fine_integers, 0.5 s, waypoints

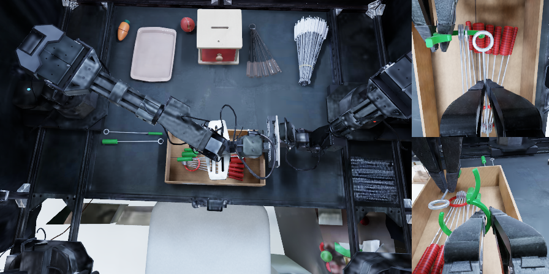R -136 -71 97, 0 100 -9, 100 -1 -2, 3. L -185 -21 113, 2 -28 -96, -100 -4 -1, 1. Camera -312 20 831, 25 2 -97, 4 -100 -1
-13567,-7128,9719,-12837,-12562,-11581,263,-18493,-2114,11296,21134,-20355,3064,125

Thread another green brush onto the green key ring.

-13564,-7134,9709,-12840,-12586,-11574,0,-18540,-2363,11821,21088,-20133,3158,0
